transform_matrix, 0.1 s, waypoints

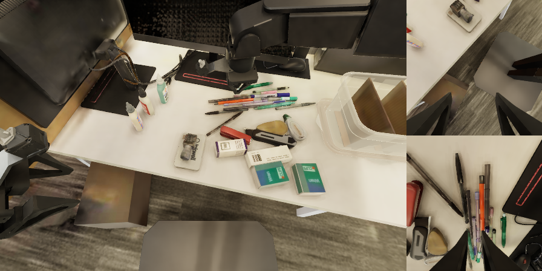R 589 -68 89, 11 -7 -99, 99 7 10, 17. L 292 243 171, 24 -43 -87, -87 -50 0, 56. Base. Camera 219 26 461, 50 0 -87, 0 -100 0
right matrix: -0.067 0.992 0.107 0.589 0.995 0.075 -0.069 -0.068 -0.076 0.102 -0.992 0.089; gripper: 0.017
left matrix: 0.432 -0.869 0.242 0.292 -0.757 -0.495 -0.426 0.243 0.490 0.001 -0.872 0.171; gripper: 0.056
base: 0.000 0.000 0.000

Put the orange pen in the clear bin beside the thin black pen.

right matrix: -0.069 0.992 0.109 0.594 0.991 0.080 -0.104 -0.023 -0.112 0.101 -0.989 0.083; gripper: 0.018
left matrix: 0.433 -0.870 0.235 0.292 -0.756 -0.492 -0.432 0.243 0.492 0.010 -0.871 0.170; gripper: 0.057
base: 0.000 0.000 -0.003
